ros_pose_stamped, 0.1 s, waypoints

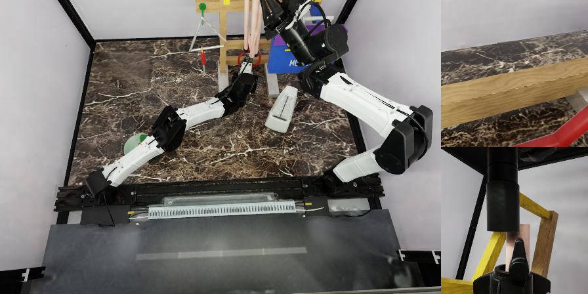R 345 -123 508, 57 62 54, 63 -75 20, 17. L 501 -141 43, 93 -28 -25, -29 -96 0, 51. Camera -189 -3 878, 38 -1 -92, -4 -100 -1
right_pose: {position: {x: 0.3454, y: -0.1231, z: 0.5085}, orientation: {x: -0.414, y: -0.243, z: -0.840, w: 0.253}}
right_gripper: {position: 0.0172}
left_pose: {position: {x: 0.5012, y: -0.1410, z: 0.0432}, orientation: {x: 0.783, y: -0.115, z: 0.604, w: 0.090}}
left_gripper: {position: 0.0513}

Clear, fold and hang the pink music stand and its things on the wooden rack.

right_pose: {position: {x: 0.3453, y: -0.1226, z: 0.5084}, orientation: {x: -0.415, y: -0.241, z: -0.839, w: 0.257}}
right_gripper: {position: 0.0000}
left_pose: {position: {x: 0.4740, y: -0.1387, z: 0.0439}, orientation: {x: 0.792, y: -0.119, z: 0.592, w: 0.091}}
left_gripper: {position: 0.0102}
